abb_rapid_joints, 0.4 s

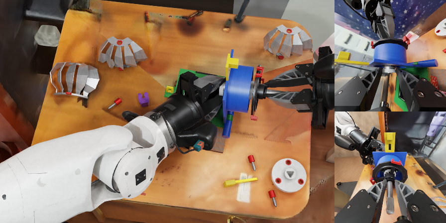R joints -28 -33 -8 -70 56 -17 47, 445 -178 171, 19 83 -53, 97 -23 0, 21. L joints 47 -57 -2 -88 13 12 9, 459 -83 162, 61 -70 -37, -52 0 -86, 33. Camera 95 19 924, 39 -1 -92, -2 -100 0
T_ROB_R: MoveAbsJ [-27.8,-32.8,-7.5,-70.2,55.7,-17.2,47.4], vmax, fine, tool0;
T_ROB_R: g_MoveTo 20.6;
T_ROB_L: MoveAbsJ [47.1,-57.4,-1.5,-88.3,12.6,12.2,8.9], vmax, fine, tool0;
T_ROB_L: g_MoveTo 32.7;

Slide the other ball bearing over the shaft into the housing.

T_ROB_R: g_MoveTo 20.3;
T_ROB_L: MoveAbsJ [47.2,-58.0,-1.3,-87.9,13.0,12.5,9.3], vmax, fine, tool0;
T_ROB_L: g_MoveTo 22.3;
